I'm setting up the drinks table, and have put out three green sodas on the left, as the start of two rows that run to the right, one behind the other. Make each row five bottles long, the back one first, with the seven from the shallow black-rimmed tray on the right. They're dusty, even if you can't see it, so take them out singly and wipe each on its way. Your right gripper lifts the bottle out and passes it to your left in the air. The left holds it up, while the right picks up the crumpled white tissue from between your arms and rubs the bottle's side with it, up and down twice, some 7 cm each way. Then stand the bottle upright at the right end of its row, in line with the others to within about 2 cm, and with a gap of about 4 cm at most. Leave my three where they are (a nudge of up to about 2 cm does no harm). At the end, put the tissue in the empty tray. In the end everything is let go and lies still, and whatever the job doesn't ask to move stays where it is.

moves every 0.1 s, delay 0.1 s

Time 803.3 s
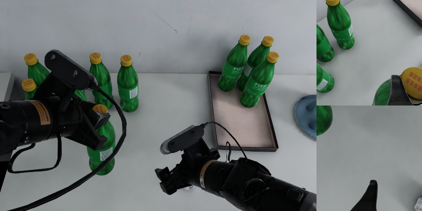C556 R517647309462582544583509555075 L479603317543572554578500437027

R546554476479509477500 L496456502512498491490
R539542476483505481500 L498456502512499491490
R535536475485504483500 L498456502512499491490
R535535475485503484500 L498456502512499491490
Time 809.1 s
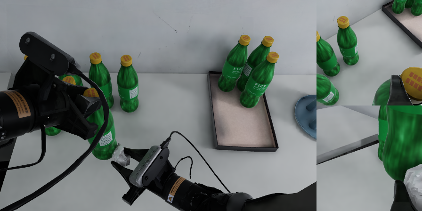C556 R485641310419523554555501583032 L478592318547563561579500439027

R496492501502500502500
R496492501
R497494501
R498495501
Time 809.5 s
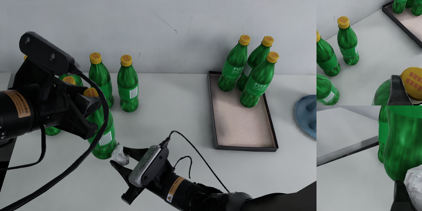C556 R484640311419522554555500583032 L478592318547563562579501439027

R499497500
R499498500
hold
hold
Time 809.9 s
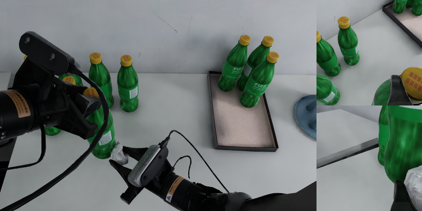C556 R484639311419521554555500583032 L478592318547563562579501439027

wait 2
R501493500
R501486500
R501472500
R501463499
R502458499
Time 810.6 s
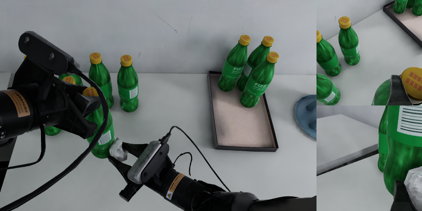C556 R483632311418519554555500583032 L477592318546563562580501440027

R503457499
R503466499
R502476499
R502495499
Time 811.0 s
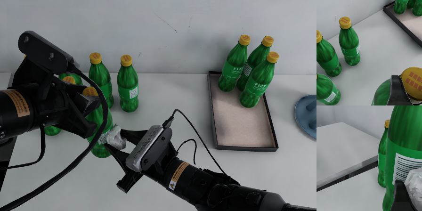C556 R483619311418519554555500583032 L477591318546563562580501440027

R501510500
R501528500
R501544500
R501556499
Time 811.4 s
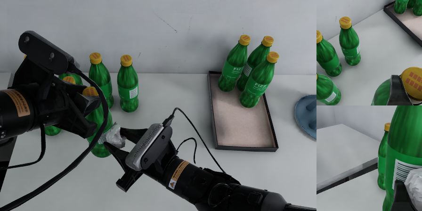C556 R483620311418518555555500583032 L477592318546563562580501440027

R501559499
R501547499
R502535499
R503514498
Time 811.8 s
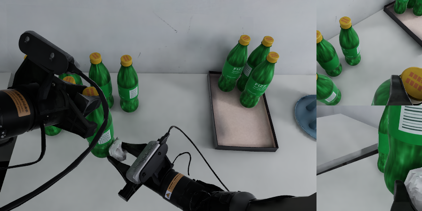C556 R483636311418519555556499583032 L477592318546563562580501440027

R503498498
R503480497
R503466498
R502457498
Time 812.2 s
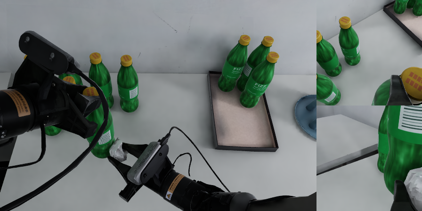C556 R483633311418518555556500583032 L477592318546563562580501440027

R502456498
R503465499
R503474499
R502494499
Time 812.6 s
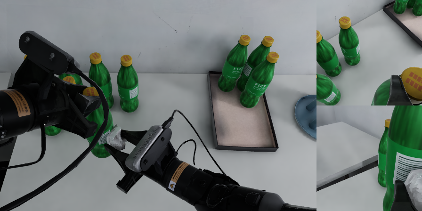C556 R483619311418519554555500583032 L477592318546563562580501440027

R501508499
R501527500
R501542500
R501553500
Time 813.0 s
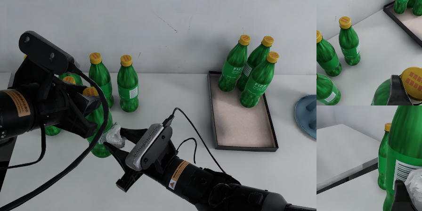C556 R483619311418517554555500583032 L477592318546563562580501440027

R501556499
R501545499
R502534499
R502520498
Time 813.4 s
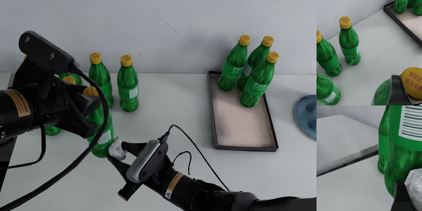C556 R483635311418519555556500583031 L477592318546563562580501440027

R503513498
R503509498
R503509498
R503509498
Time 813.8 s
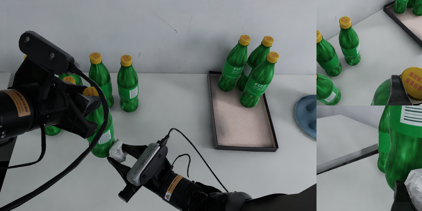C556 R483636311418518555556499583031 L477592318546563562580501440027

R503509498498500498504
R502507498
R501505499
R501502499
